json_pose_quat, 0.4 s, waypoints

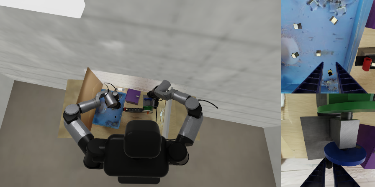R 433 -112 90, 0 17 -99, 2 99 17, 17. L 332 206 60, 0 -1 -100, -6 -100 1, 30. Camera 66 -12 1362, 30 0 -95, 2 -100 1
{"right": {"position": [0.433, -0.112, 0.090], "rotation": [0.002, -0.008, -0.996, -0.084], "gripper": 0.017}, "left": {"position": [0.332, 0.206, 0.060], "rotation": [0.007, 1.000, -0.028, 0.001], "gripper": 0.030}}

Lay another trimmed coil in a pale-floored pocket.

{"right": {"rotation": [0.002, -0.009, -0.996, -0.085], "gripper": 0.000}, "left": {"position": [0.334, 0.236, 0.043], "rotation": [0.002, 1.000, -0.023, 0.001]}}
